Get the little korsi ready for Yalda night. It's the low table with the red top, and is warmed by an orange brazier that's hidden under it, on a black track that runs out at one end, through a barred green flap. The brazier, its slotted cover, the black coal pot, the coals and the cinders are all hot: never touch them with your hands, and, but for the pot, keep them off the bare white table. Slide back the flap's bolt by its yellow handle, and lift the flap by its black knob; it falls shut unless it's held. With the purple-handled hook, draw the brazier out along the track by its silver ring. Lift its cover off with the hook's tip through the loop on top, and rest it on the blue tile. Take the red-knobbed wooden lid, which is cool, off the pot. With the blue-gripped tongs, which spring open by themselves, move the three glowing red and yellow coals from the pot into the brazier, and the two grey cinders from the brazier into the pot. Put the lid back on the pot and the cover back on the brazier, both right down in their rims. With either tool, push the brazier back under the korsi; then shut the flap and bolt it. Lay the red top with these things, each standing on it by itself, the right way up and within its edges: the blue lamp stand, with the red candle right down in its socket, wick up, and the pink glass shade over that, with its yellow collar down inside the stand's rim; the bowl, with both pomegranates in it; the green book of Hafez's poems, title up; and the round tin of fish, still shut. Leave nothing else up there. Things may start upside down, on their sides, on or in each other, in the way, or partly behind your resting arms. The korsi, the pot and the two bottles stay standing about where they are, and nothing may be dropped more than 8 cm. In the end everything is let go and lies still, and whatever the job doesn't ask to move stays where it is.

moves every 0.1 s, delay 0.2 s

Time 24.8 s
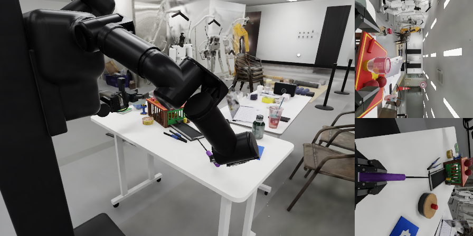C521 R535621452481565573597500525020e495527384 L447580585571489570570498429107e342570494

R508485537501495495490 L487498469490499492491
R508485539502494495490 L487499470490498492493
R507486536502495496490 L488499475490498492500e481492492
R508487535501495496490 L493501480489498492493e482494503
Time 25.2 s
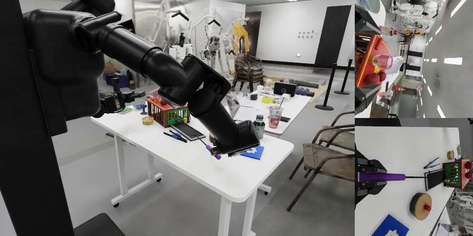C521 R538617465479567572594494533020e498527387 L441579575567491574571479433098e335567490

R507486536500494496490 L500501482490499493495
R507485537501494496490 L503501483490499493500
R507485538502494496490 L508502489488498493493e498501506
R508487537501495496490 L513504493487498493493e501504514
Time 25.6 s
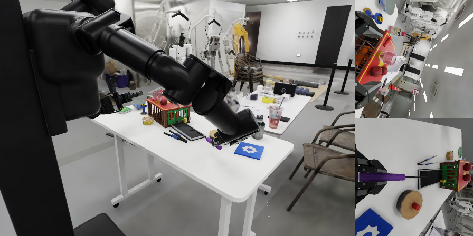C521 R541613478477568569591489540020e500529394 L440580569564497577570462440092e332566489

R508487534501496496490 L517501494490501494495
R507490532501495496490 L521504494487500494492
R506495531500495496490 L526508495483498494494e516508511
R504500525501496498490 L531510492482499495489e518509517
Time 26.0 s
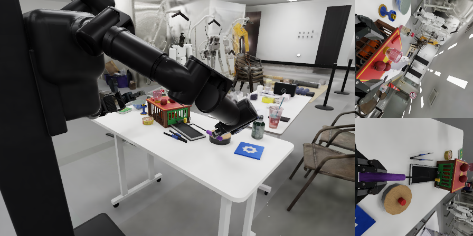C521 R544610490476570568587484546020e502531402 L446583567562507578568445451083e336567491

R503503516 L534511490483501496492
R502506506 L532514487481501498488
R500505503 L531515485481500500492e521506511
R500503501 L529515483482500501488e519506517
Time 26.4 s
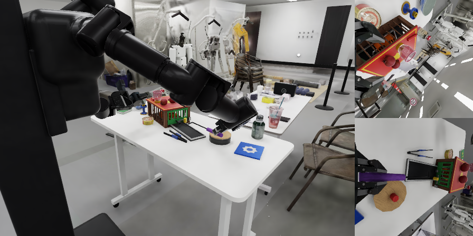C521 R545611495476569568586483548020e503533408 L457589563562524575566433466073e342570494

L530516481483502502492
L518510487490502501494
R499499502 L515510486489501503492
R499499502 L517519481484501506492e515503517
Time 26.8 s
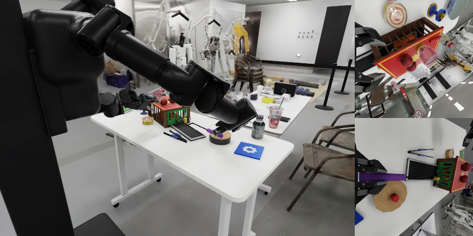C521 R545612495476569568586483548020e503534409 L467595557562541567568429481062e350572497

L514510487490501503495e510503525
L513509488492502505492
L514518481487502508493
L523518485485502509491
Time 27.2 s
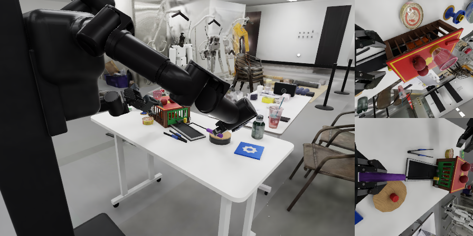C521 R545612495476569568586483548020e503534409 L471602551558558558574433493053e356572501

L526518494485502511494e536499527
L530512508488501510495e541496538
L532507517493501509500
L529506517494501507500
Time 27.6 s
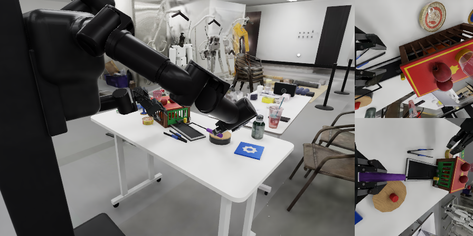C521 R545612496475569568586483548020e503534409 L480610546548577541583445505044e368572507

L524505515494501506500
L519504515496500505500e525489527
L517501512498500504500
L512501509499500503500
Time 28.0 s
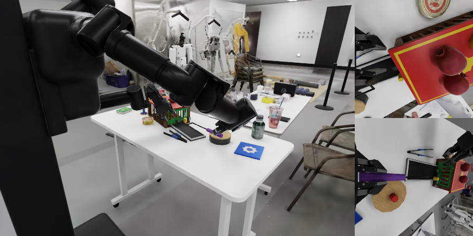C521 R545612496475569568586483548020e503534409 L490613552541585533588454509043e382568517

L510502506498500502500
L508501504e509492518
L507501504499500502500e508491519
L506501506500501503500
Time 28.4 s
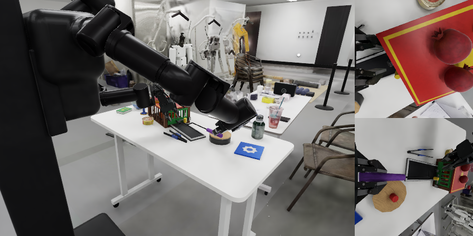C521 R545612496475569568586483548020e503534409 L494614554538587531590457510043e387565523

L506501506
L506501505499500502500
L505501502e506491515
L503499502e502493514
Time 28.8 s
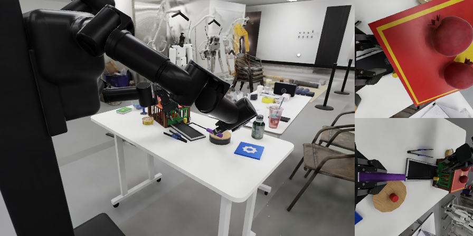C521 R545612496475569568586483548020e503534409 L496615555536589529591460511043e390562528

L500499503
hold
hold
hold
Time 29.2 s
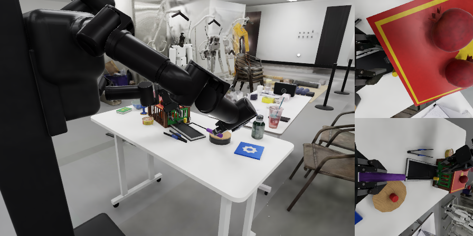C521 R545612496475569568586483548020e503534409 L496615556535589530591460510043e392561530

L501504502
L503508503
L505513504
L507514503e508492509
L505514503e508491511
L503506505
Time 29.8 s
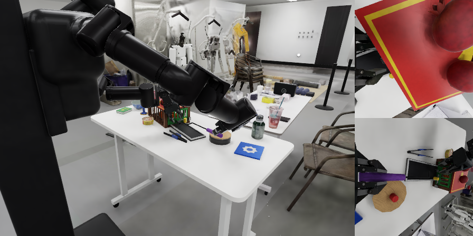C521 R545612496475569568586483548020e503534409 L498620557536589529591460511043e393559531

L502505503
L503506502
L504507501
L504507501e506493507
